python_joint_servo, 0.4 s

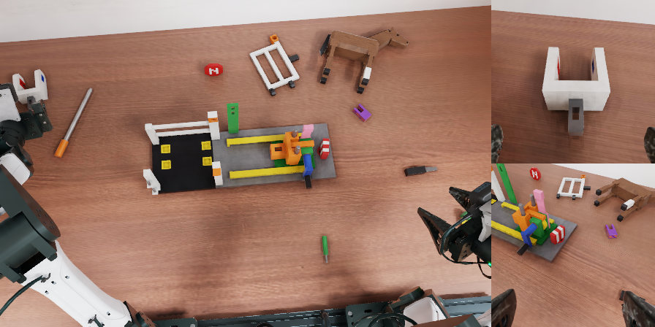R joints -66 61 43 -79 -64 -97, 191 -302 219, 80 41 -44, 46 -89 0, 69. L joints 34 130 78 20 22 13, 515 528 70, 86 13 -50, 15 -99 0, 88. Camera 49 61 910, 33 -4 -94, -8 -100 1
right.servo_j([-1.158, 1.071, 0.759, -1.377, -1.120, -1.691])
right.gripper.move(0.069)
left.servo_j([0.601, 2.263, 1.359, 0.351, 0.392, 0.233])
left.gripper.move(0.088)

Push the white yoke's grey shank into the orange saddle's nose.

left.servo_j([0.571, 2.384, 1.507, 0.325, 0.363, 0.215])
